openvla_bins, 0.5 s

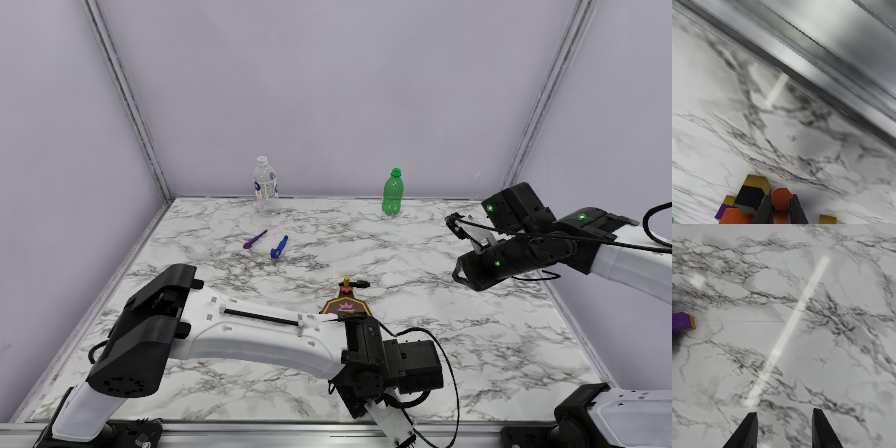R 252 99 639, -26 35 90, 88 -29 37, 28. L 63 298 596, 12 50 86, -84 52 -19, 11. Camera 659, 1 -77 -64

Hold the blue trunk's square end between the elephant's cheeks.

128 128 128 128 128 128 74 137 109 127 129 119 57 0
